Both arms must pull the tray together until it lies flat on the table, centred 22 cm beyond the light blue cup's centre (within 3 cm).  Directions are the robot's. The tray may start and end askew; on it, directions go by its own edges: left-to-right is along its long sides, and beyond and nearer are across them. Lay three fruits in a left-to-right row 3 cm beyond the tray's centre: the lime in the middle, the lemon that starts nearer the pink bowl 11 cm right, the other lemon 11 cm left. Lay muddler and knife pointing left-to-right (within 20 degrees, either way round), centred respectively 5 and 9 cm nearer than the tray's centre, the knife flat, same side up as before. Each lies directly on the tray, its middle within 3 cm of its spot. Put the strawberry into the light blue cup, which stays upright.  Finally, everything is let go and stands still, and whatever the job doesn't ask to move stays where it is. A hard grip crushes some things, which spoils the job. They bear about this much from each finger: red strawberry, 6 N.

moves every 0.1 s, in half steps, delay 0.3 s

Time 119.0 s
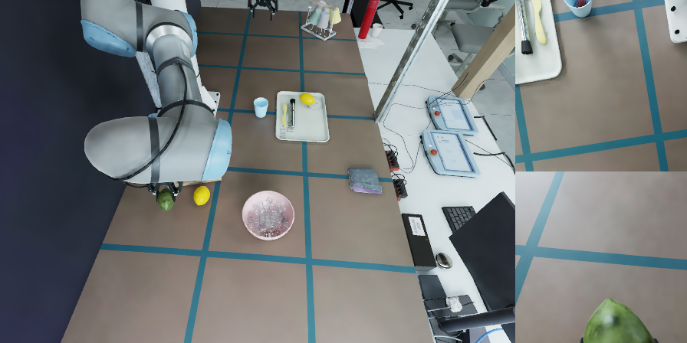C555 R417726375495583444400495502057 L511666602500600500404500527087

R606420555501500510490
R610416557503500510490
R612414559503500510490
R625406565503500512490
R634398570502500514490
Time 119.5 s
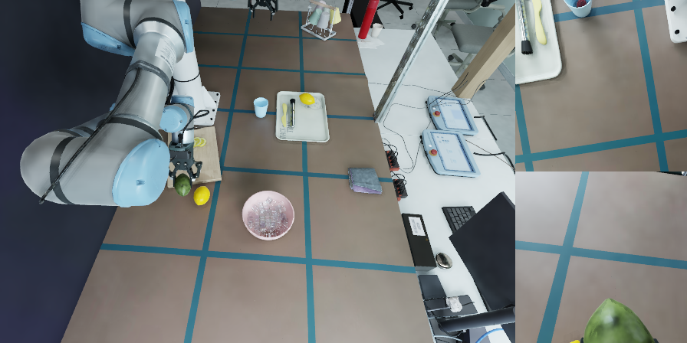C555 R435713384490582444401489502057 L511666602500600500404500527087

R606418555501500510490
R608414555501500510490
R612410559501500510490
R625404563501500512490
R633398568502500514490
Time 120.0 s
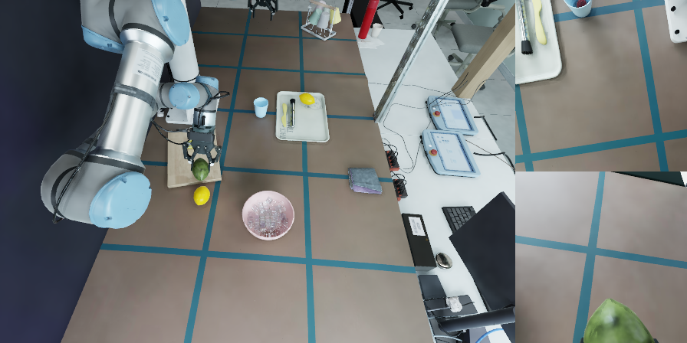C555 R452700393485582445401484502057 L511666602500600500404500527087

R603420554501500510490
R605416553501500510490
R591426547501500508490
R586432546501500508490
R562450533501500506490
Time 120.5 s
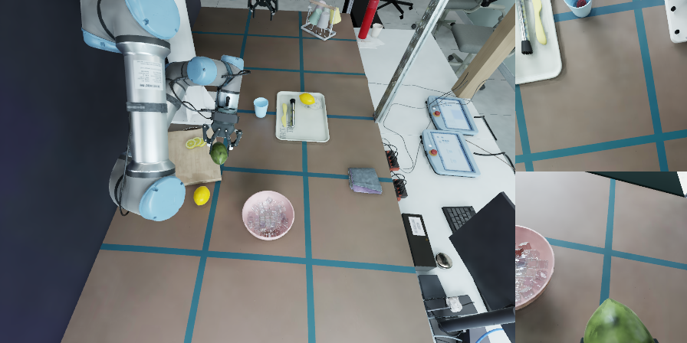C555 R470687402481581445402478502057 L511666602500600500404500527087

R541466523
R524480511
R511490507
R506496503
hold
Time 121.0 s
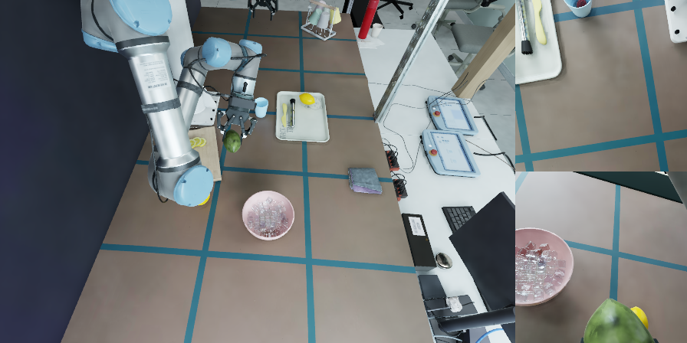C555 R481679408478581445403475502057 L511666602500600500404500527087

hold
hold
hold
hold
hold
